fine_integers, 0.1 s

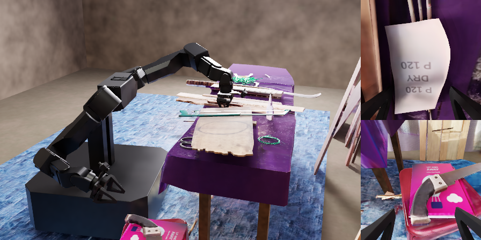R 260 -502 -143, 93 -7 -37, -8 -100 1, 74. L 610 151 13, -1 -2 -100, -10 -99 2, 73. Base. Camera 739 -1790 661, -17 92 -34, 98 18 0
25991,-50171,-14284,25546,-864,17361,7405,60993,15136,1256,31140,-1590,-95,7297,0,0,0

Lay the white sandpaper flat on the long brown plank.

25996,-50148,-14260,25540,-854,17365,7468,60969,15083,1098,31125,-1637,-41,7119,0,0,4
